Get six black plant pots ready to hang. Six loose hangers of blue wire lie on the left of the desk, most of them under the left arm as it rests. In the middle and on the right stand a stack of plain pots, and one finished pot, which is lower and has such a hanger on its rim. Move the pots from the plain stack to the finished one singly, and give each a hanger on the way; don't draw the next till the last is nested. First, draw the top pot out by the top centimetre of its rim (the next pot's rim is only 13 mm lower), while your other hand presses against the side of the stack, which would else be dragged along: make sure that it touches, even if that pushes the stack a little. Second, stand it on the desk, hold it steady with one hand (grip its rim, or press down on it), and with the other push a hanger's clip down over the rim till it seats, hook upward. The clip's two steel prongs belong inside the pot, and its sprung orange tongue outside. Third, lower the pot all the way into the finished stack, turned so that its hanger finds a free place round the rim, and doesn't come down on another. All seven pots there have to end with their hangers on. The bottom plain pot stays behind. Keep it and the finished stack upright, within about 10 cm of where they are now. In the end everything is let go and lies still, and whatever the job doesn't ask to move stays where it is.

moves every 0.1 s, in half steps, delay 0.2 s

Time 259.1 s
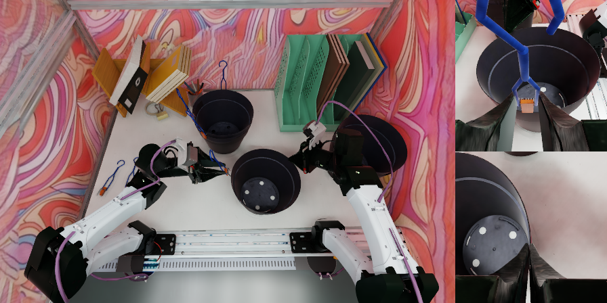C559 R550664344438550560576520562001 L495648324599496511511500401023

L505488489509506498490
L505488489509506498490
L505488489509506498490
L505486489509506498490
L505488489509506498490
L505488489507506498490
L505488491507504498490
L505488491507504498490
L505488491507504498490
L504488493507504498490
L504488493507504498490
L504488493507504498490
L502488494507502498490
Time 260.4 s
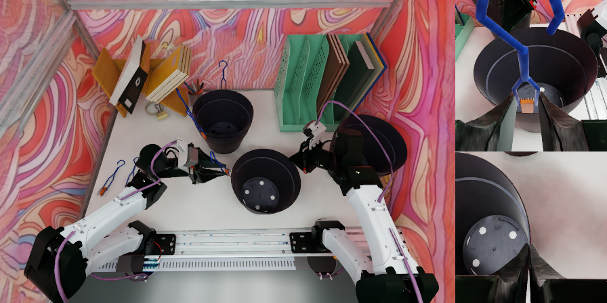C559 R551664344438550561576520562001 L495648323599496510510500400023

L502488494507502498490
L502488494507502498490
L502488494507502498490
L502488494507502498490
L501488496505502497490
L501488498
L501490498
L501490498
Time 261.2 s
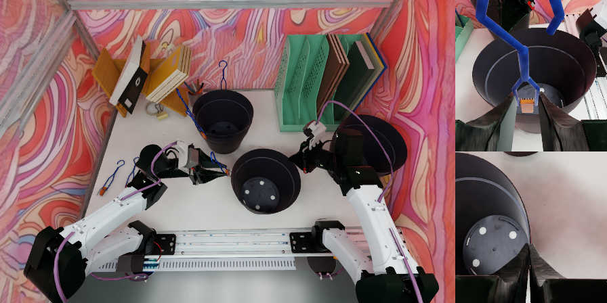C559 R551664344438550561576520562001 L496647322600495508508502400023

L501490498
L501490498
L500490500
L500490500
L500490500
L500490500
L500492500
L500492500
L501496498
L501500496500502500490
L503504497
L502508499498502501490
L504512499
L504516501495502503490
L505520504493502504490
L505526506493502504490
L507528506492502506490
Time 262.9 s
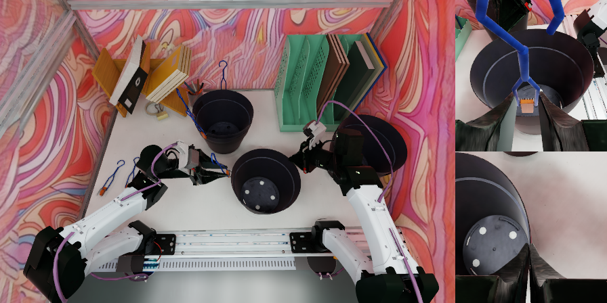C559 R551664344438550561576520562001 L496648322600496507507502400023

L507526504493502504490
L507526504492502506490
L507528504490502505490
L507530504490502505490
L507532504490502505490
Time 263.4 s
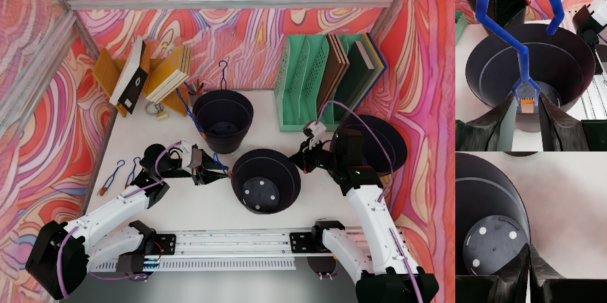C559 R551664344438550561576520562001 L497651322600498507507499400023

L507532504489502507490
L509532505489502507490
L505536504488502507490
L503540503487500509490
L502562499480500513490
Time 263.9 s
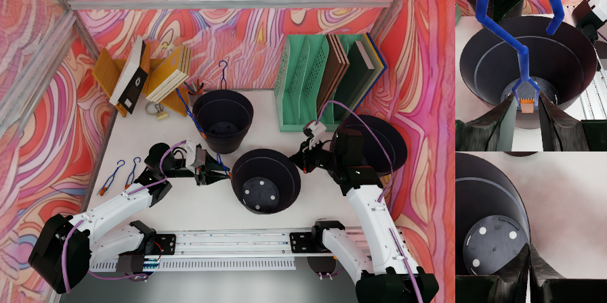C559 R551664344438550561576520562001 L498654323600500506506495400023

L499580496472500517490
L500582494471500519490
L497590489469500520490
L494592486467500521490
L494600484464500523490
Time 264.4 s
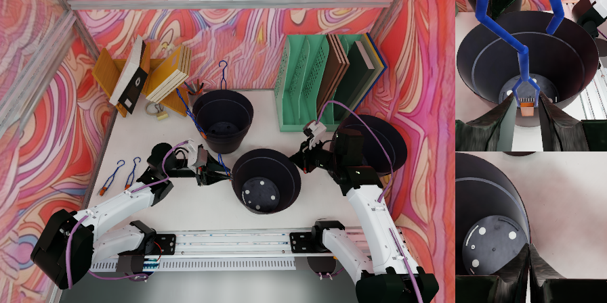C559 R551664344438550561576519562001 L499656323600502505506494400023

L493608481461500526490
L493612481458500527490
L492614479456500529490
L490616476456500529490
L491616474456500529490
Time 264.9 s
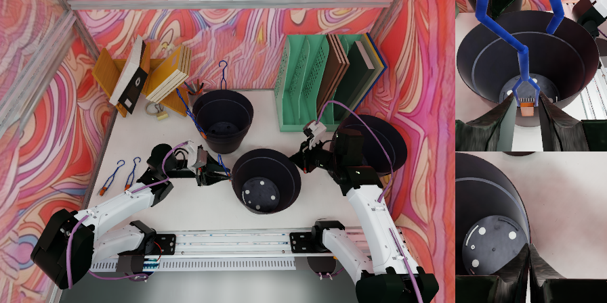C559 R551664344438550561576519562001 L498657323600501506506494400023

L489620474453500530490
L490606476458500527490
L488610476456500529490
L488610476456500529490
L489608474456500529490
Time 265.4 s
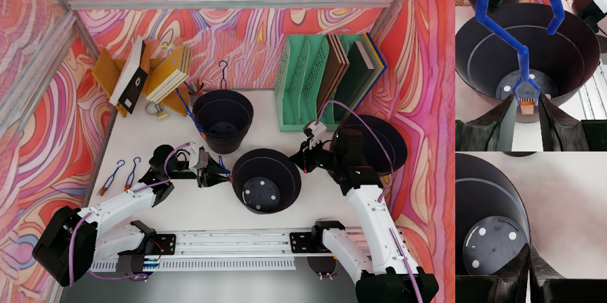C559 R551664344438550561576519562001 L499659323600503505506492400023

L489608474456500529490
L489608474456500529490
L489610474456500529490
L489610474456500529490
L489610474456500529490
L489608474456500529490
L489608474456500529490
L491580481468500522490
L495552488480500513490
L497524495490500505490
L500496500500500500490
L500498500500500500526
L501500502500500500526
L501500502500498500524
R506504502
R509506505497506497500
R509506505497506497500
R509506505497506497500
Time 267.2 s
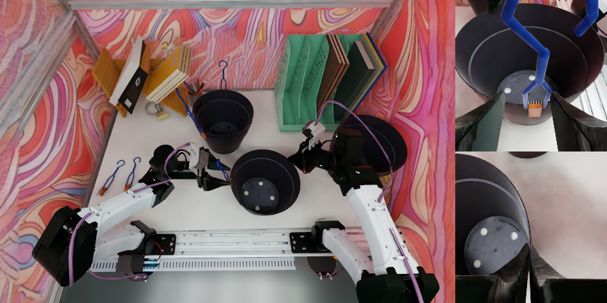C559 R549664343435548559574521564001 L499659323600503505505492400048

R509504505499506498500 L482496503500492500500
R509504505499506498500 L463494504498486499500
R509504505499506498500 L443492504498480501500
R509504505499506498500 L430500504493476504500
R510490503497506497500 L432512505488476507500
R508472502496506499500 L439522503485478508500
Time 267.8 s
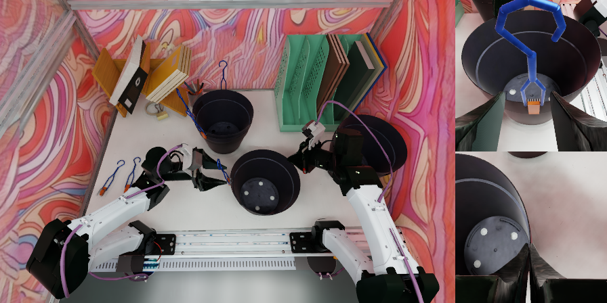C559 R549664343435548559574521564001 L493654323599499512512497401048

R508448500494506498500 L460532501483486507500
R507432498494506500500 L479538500483492507500
R507424498492510500500 L492538500483498507500
R507422496489514501500 L495536503484498506500
R507442496487514500500 L495532503486498506500
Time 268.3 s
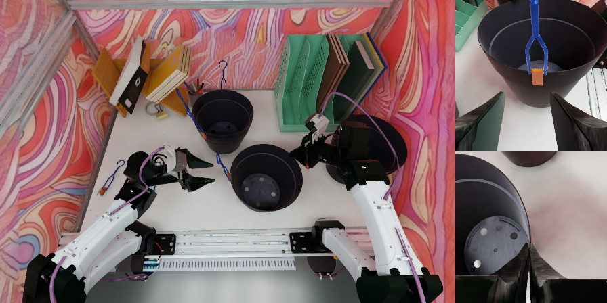C559 R549653344436547560574520564001 L486653323598500521521496402048

R506442500487518500500 L495528503488498505500
R504442501487522500500 L494528505488498505500
R503430505489524501500 L494526505488498505500
R505422510493528502500 L494526505490498505500
R509420513493532502500 L494526505490498505500
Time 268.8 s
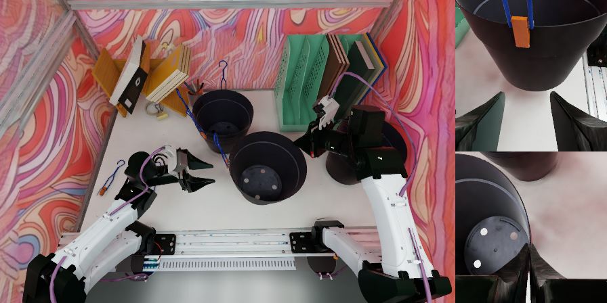C559 R549637345439548563578522559001 L486653322598501521521495402048

R507424517493534504500 L496526505491498503500
R511450514493530502500 L496524505491498503500
R511450518495532503500 L496524505491498503500
R510446522495536503500 L494522505491498503500
R506426529499538504500 L494522505491498503500
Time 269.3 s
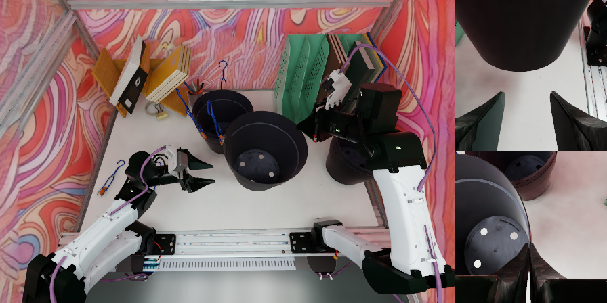C559 R548621348446546571584523549001 L486654322598501521521494402048

R509440526501534504500 L494522505491498503500
R511444533503538503500 L494522505491498503500
R509448540503542503500 L494522505491498503500
R499434552505546504500 L497522503491498503500
R493434565510552503500 L498518499493500502500
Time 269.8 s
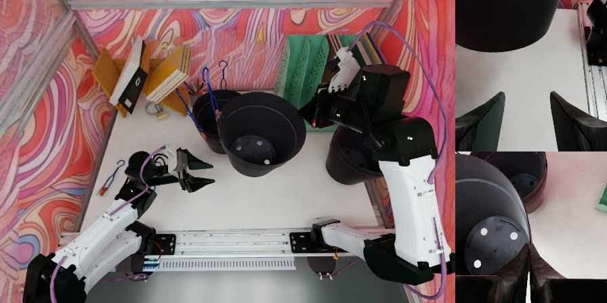C559 R545609352456544578590524537001 L485654323598502522522494403048

R493440571511558503500 L501512498
R502456563512554502500 L501506498
R499464566514556502500
R494464569516558503500
R495464557518552503500
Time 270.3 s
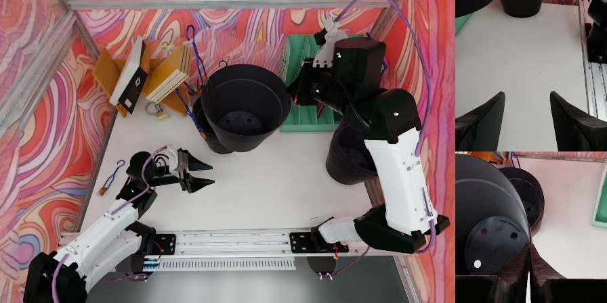C559 R537600362472540587595524520001 L485656323598503522522492403048

R481472557517550505500
R479480556519550506500
R486474548519544506500
R478488546519540506500
R482496540517536505500
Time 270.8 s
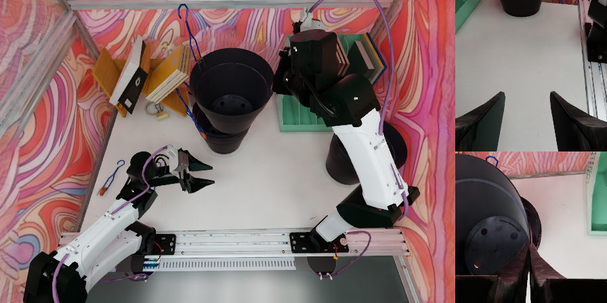C559 R527599372490536593598522503001 L485657323597504522522491403048

R485494535517534507500 L500496500
R485502529515528506500
R493508525511524503500
R500506521511520503500
R503506518510518503500
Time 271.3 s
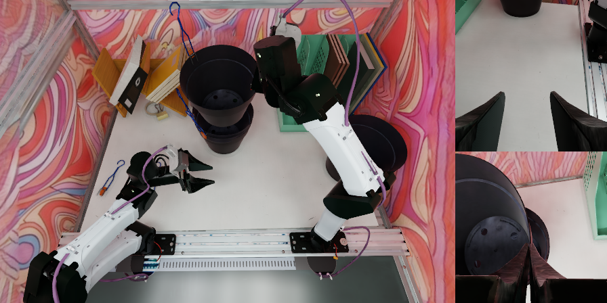C559 R520603376499534594598521494001 L485657323598504522522491403048

R504506516508516502500
R507502511508516502500
R507504511508516502500
R507512512506514500500
R507512511506514500500
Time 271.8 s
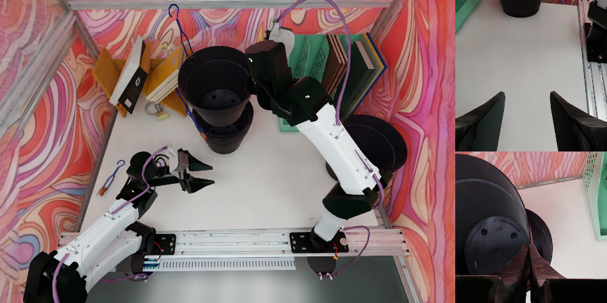C559 R518606377501533594597521492001 L485657323598503521522492403048

R510506509506514502500
R513494506508514502500
R515488506510514503500
R517488507510514503500
R515488506510514503500
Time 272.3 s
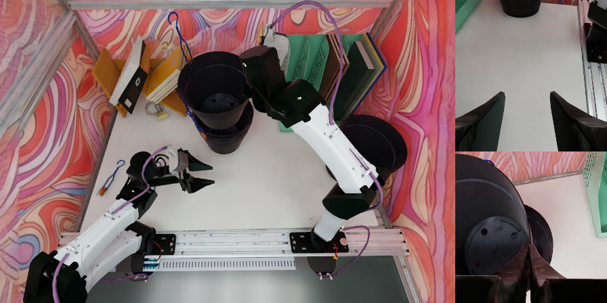C559 R517609378502535594598519491001 L485657323598503522522491403048

R517488505508514502500
R517488505508512502500
R517488505508512502500
R517488505508512502500
R517488505508512502500
R517488505508512502500
R517488505508512502500
R515488505508512502500
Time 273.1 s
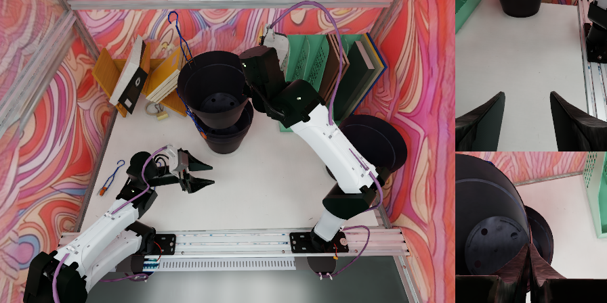C559 R517609378502534594598519490001 L485657323598503522522491403048

R514490502506510502500
R511488499506506502500
R509490498504504501500
R507492498
R507490496
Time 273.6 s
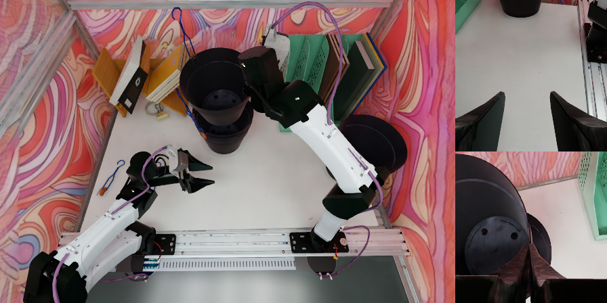C559 R518609379507532594597520487001 L485657323598503522522491403048

R506490495
R506490495
R506490495
R506490495
R506490495
R506490495
R506490495
R504490495
R503492497
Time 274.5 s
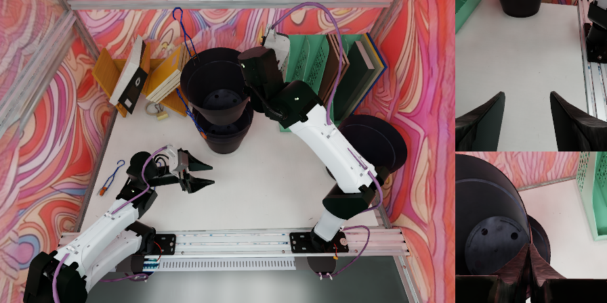C559 R518609379507532595597520486001 L485657323598503522522491403048

R501496498
hold
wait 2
R498516501
R497530503498500501500
R496552505494500500500
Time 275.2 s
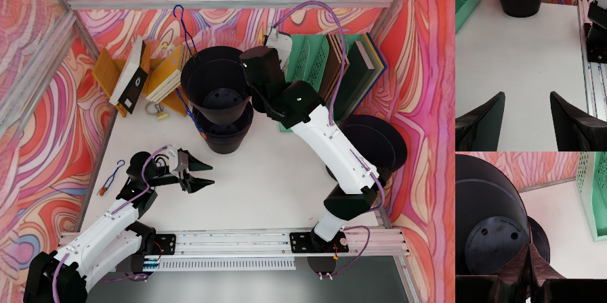C559 R519608379507531595597521486001 L485657323598503522522491403048

R495564509493500502500
R497578516491498503500
R496586520490498505500
R496564520491496508500
R497562524493498508500
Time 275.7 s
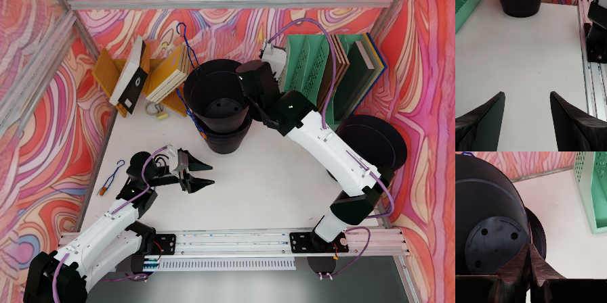C559 R519622379508536593597517485001 L485657323598503522522491403048

R496566526493498510500
R498556522493498508500
R498564522491496508500
R498566522491496510500
R497576524491496510500
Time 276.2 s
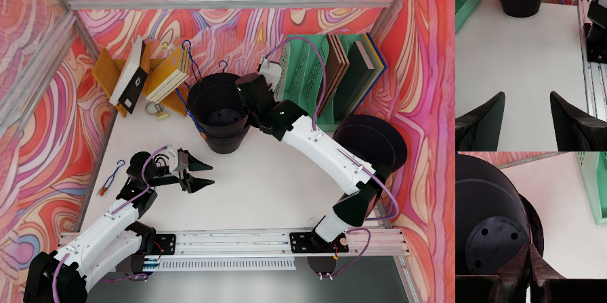C559 R519634382508541591597518483001 L485657323598503522522491403048

R498572520489496507500
R495550515492496506500
R492542514492496506500
R492544512493496504500
R494550513491496503500
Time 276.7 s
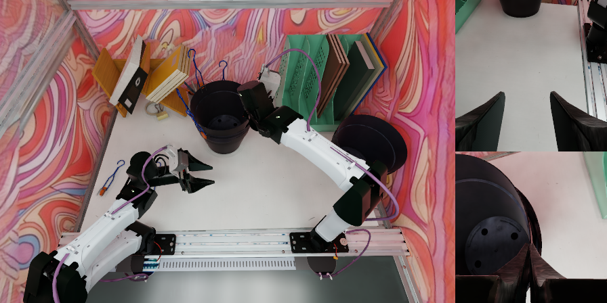C559 R520644384507544589596520482001 L485657323598503522522491403048

R497548511489496501500
R497544510490496499500
R495544509490496499500
R495550509490496499500
R497550510490496499500
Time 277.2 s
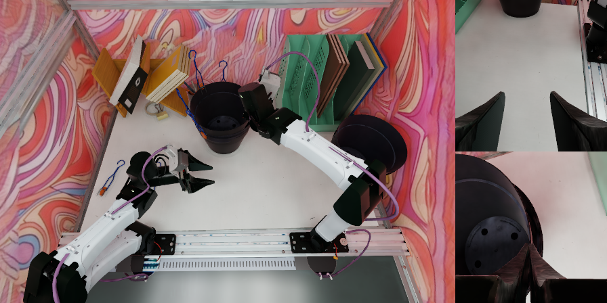C559 R520646385507545589596522482001 L485657323598503522522491403048

R497552510488496498500
R497550510488496498500
R495546509488496498500
R493546508489496497500
R493544508490496497500
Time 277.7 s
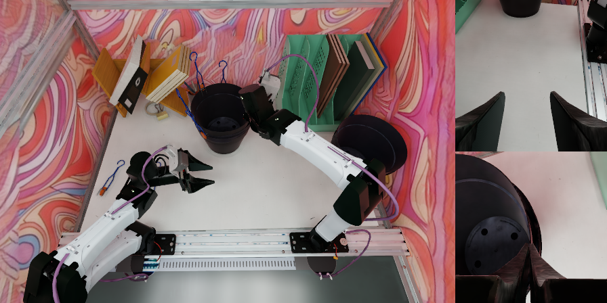C559 R520649386506546589596522482001 L485657323598503522522491403048

R493544508490496497500
R494542507490496497500
R496540507489496497500
R496540507489496497500
R496540507489496497500
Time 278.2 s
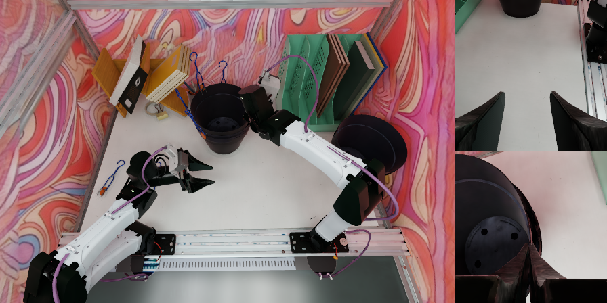C559 R520649386506546589596523482001 L485657323598503522522491403048

R496540507489496497500
R496540507489496497500
R496540507489496497500
R494536505490496497500
R496526501493496496500
R497512497
R497508495
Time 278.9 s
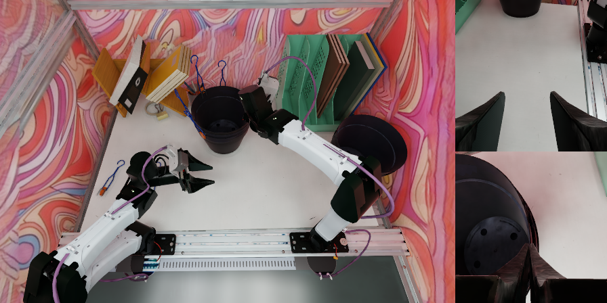C559 R520653387506549587596522482001 L485657323598503522522491403048

R497510495
R497510495
R497510495
R497508495
R497508495
R497510495
R497510495
R497508495
R497510495
R497508495
R497508495497498497524
R497510495497498497524
R497508495497498497520
R499508496
R501508496
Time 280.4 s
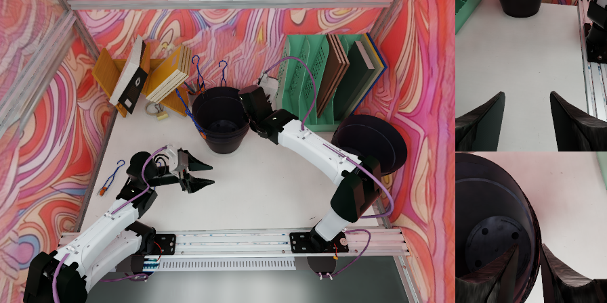C559 R520653387505549587596522482024 L485657323598503522522491403048

R501508496
R501508496
R501508496
R503506497
R503506497
R505504497
R505504497
R505504497
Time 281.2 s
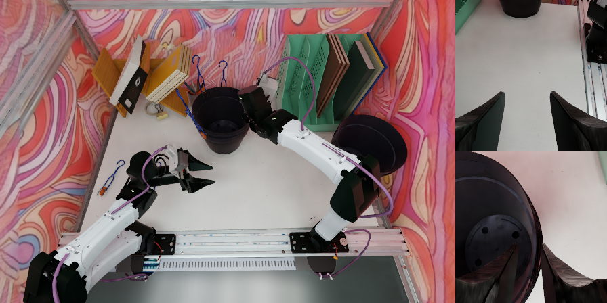C559 R520654387505549587596522483024 L485657323598503522522491403048

R505504497
R505504497
R505504497
R505504497
R505504497
R507504498
R506502500
R504502499
R504502499
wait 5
R503480497499500498512 L522502504499500502460
R504458495499500498512 L543506511499500504460
R520436489496500499509 L568508518498500506470
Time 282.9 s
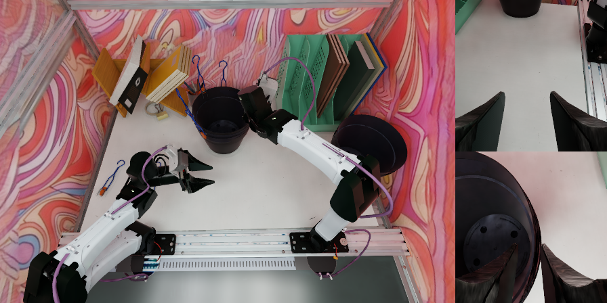C559 R520654387505550586596521482027 L485657323598503522522491403037

R533414487499502502500 L584510521500498506500
R534426485 L564502523503494503500
R553436476499504504500 L563498527508490502500
R567436470498504506500 L569496529510490503500
R574428468500504508500 L579496528510490503500
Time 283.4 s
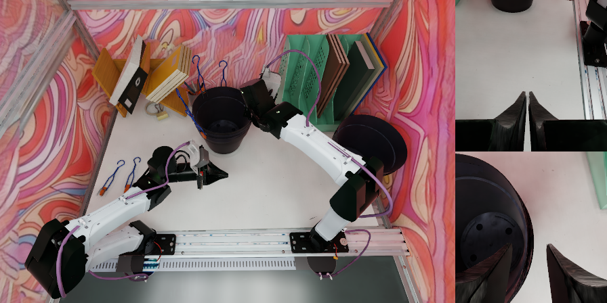C559 R524649385509554584597516480036 L498660325598510518519486403003

R582428464503506511500 L589500524508492502500
R580438461501504511500 L586502526508488502500
R581452459499504510500 L590500527508488500500
R560472466498502508500 L568494522509490498500
R558484465496500505500 L569492521509490498500
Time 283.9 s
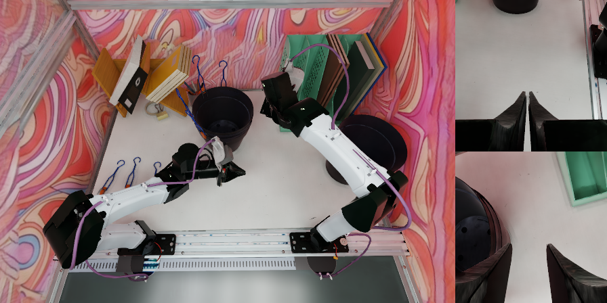C559 R540639380513554583594519473036 L515663329597515521523487404003

R561486464496500505500 L571492519509488498500
R575484460496502505500 L589492516509490498500
R560478466500502506500 L571496513507492498500
R558474465502502507500 L569500514507490498500
R556480465500500506500 L570500517507488498500
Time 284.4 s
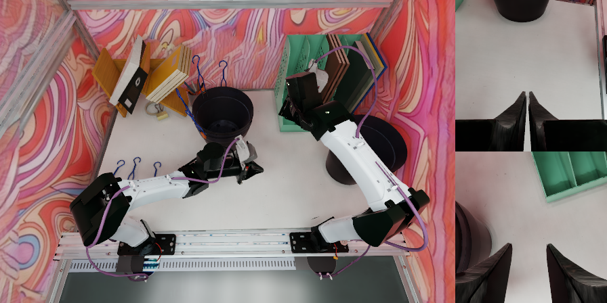C559 R554638375518556581592519467036 L531665331596517524526489404003

R570486460498504506500 L589496516507488498500
R556488467 L573496507505492497500
R555484464501500504500 L571498509505490497500
R555486464501500504500 L570500510505488497500
R568488462501504504500 L586502511505488497500
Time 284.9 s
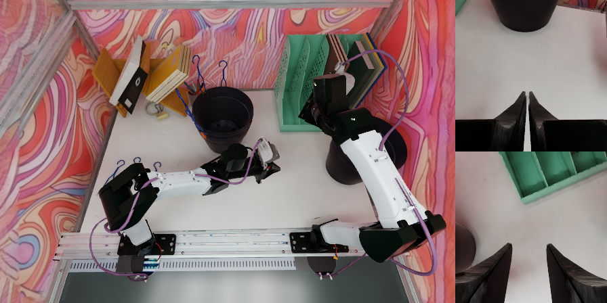C559 R567636369522557580590520462036 L544668334594519528530491405003

R551488467 L572504505502490499500
R550486467503500503500 L569508506502490499500
R554488466503500503500 L571508509501490498500
R568488462503504503500 L584508511501488498500
R548488471 L564514502499490502500
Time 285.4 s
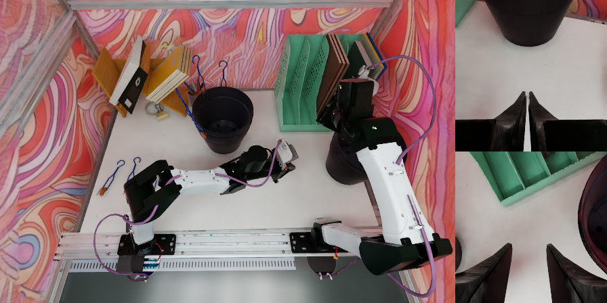C559 R581635363527557578587519455036 L559668337593516533535494406003

R545484469506500502500 L557518498497492503500
R547488470506500502500 L556516502497492503500
R565490463504506499500 L569510508498490501500
R548486473506502500500 L554514501498492501500
R541484475506500500500 L545520497497494503500
